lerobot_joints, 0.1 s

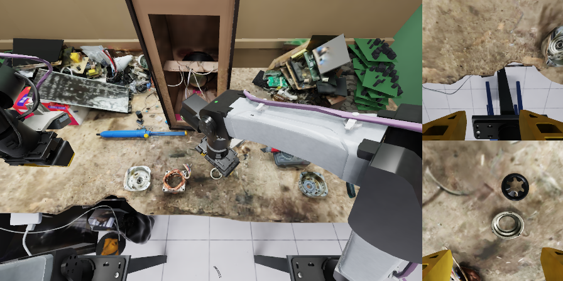R joints 47 117 92 -62 2 90, 279 -23 74, 7 2 -100, -69 -72 -6, 65. L joints 11 83 76 -84 0 11, 228 356 181, -1 0 -100, 0 -100 0, 37. Camera 52 -8 556, 53 0 -85, 0 -100 0
{"right_j1.pos": 46.7, "right_j2.pos": 116.8, "right_j3.pos": 91.9, "right_j4.pos": -61.6, "right_j5.pos": 2.3, "right_j6.pos": 90.2, "right_grip.pos": 69, "left_j1.pos": 11.3, "left_j2.pos": 82.6, "left_j3.pos": 76.3, "left_j4.pos": -84.2, "left_j5.pos": 0.1, "left_j6.pos": 11.3, "left_grip.pos": 40}

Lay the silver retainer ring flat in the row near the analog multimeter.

{"right_j1.pos": 47.2, "right_j2.pos": 119.4, "right_j3.pos": 93.5, "right_j4.pos": -65.3, "right_j5.pos": 0.0, "right_j6.pos": 92.2, "right_grip.pos": 68, "left_j1.pos": 11.3, "left_j2.pos": 82.6, "left_j3.pos": 76.3, "left_j4.pos": -84.2, "left_j5.pos": 0.1, "left_j6.pos": 11.3, "left_grip.pos": 40}
